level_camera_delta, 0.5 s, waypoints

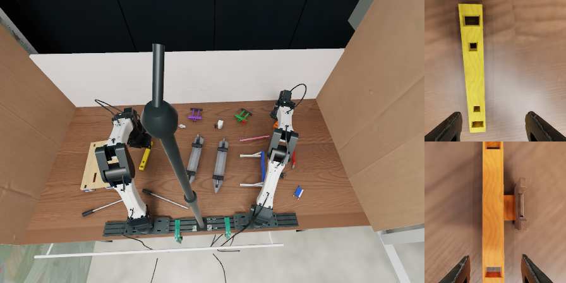R 407 926 717, 32 86 40, 77 1 -64, 40. L -348 910 514, 10 99 4, 99 -9 -13, 51. Camera 1010, 0 86 52, 100 0 0

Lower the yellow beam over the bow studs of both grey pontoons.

R500500500500500500499 L482525497496500510499
